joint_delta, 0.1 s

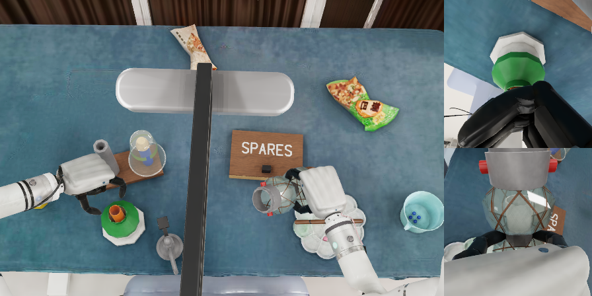R joints 35 -83 -1 -102 -67 80 -28, 395 -170 125, 24 55 -80, 90 19 39, 38, tips 1 98 122, -13 131 148, -18 70 92, -34 75 80, -51 77 69. L joints -61 -71 33 -64 101 72 -39, 369 235 116, -38 -32 -87, 64 -77 0, 52, tips 0 91 127, 16 136 147, 20 69 88, 37 74 78, 53 77 69. Camera 7 -18 1209, 42 0 -91, 0 -100 0

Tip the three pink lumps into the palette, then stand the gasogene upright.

R517480523482538479516484t500500501i500500500 L500500500500500500500505t500501499i500500500
